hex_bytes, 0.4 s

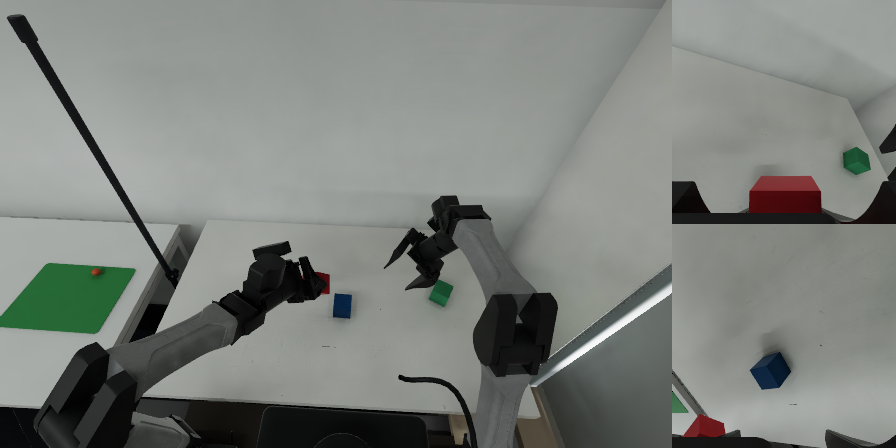R 171 675 467, -47 87 15, 70 47 -54, 74. L -40 688 443, 51 43 74, 81 -53 -25, 46. Camera 853, 1 72 69, 100 -2 0

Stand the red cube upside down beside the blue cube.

96BA1D81F643AEA6F302070E7808A4A1562690BF5F
